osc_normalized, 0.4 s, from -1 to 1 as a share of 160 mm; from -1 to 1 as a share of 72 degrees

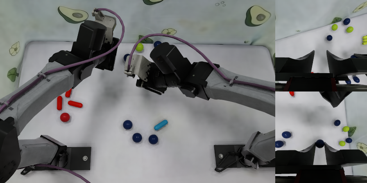R 238 18 85, 28 63 -73, 96 -23 16, 33. L 323 151 105, 65 -24 -72, -32 -95 3, 46. Camera -52 54 819, 33 -1 -94, -1 -100 0

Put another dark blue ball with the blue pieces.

[-0.606, 0.058, -0.146, 0.033, 0.084, 0.010, 1.00, 0.244, -0.333, -0.022, -0.062, -0.142, -0.106, -0.09]
